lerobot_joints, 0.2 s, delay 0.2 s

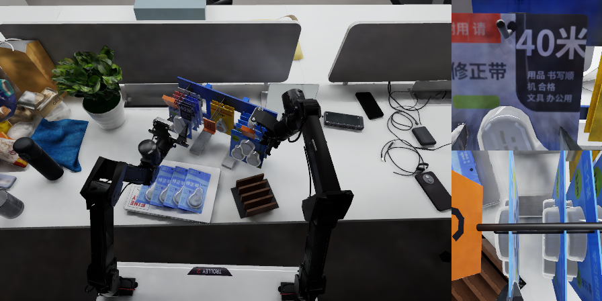R joints 9 116 125 -83 -27 -53, 421 -164 226, 16 48 -86, 91 -41 -6, 2. L joints -13 124 62 69 11 0, 555 141 147, 91 -40 7, -40 -92 0, 69. Camera -103 -48 987, 54 0 -84, 3 -100 1
{"right_j1.pos": 9.3, "right_j2.pos": 115.6, "right_j3.pos": 125.5, "right_j4.pos": -82.7, "right_j5.pos": -26.8, "right_j6.pos": -52.9, "right_grip.pos": 2, "left_j1.pos": -12.9, "left_j2.pos": 123.9, "left_j3.pos": 61.9, "left_j4.pos": 69.4, "left_j5.pos": 11.1, "left_j6.pos": 0.3, "left_grip.pos": 78}

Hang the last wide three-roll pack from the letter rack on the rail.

{"right_j1.pos": 8.9, "right_j2.pos": 116.2, "right_j3.pos": 126.1, "right_j4.pos": -82.8, "right_j5.pos": -26.9, "right_j6.pos": -53.3, "right_grip.pos": 0, "left_j1.pos": -12.9, "left_j2.pos": 124.1, "left_j3.pos": 61.9, "left_j4.pos": 69.4, "left_j5.pos": 10.9, "left_j6.pos": 0.3, "left_grip.pos": 31}
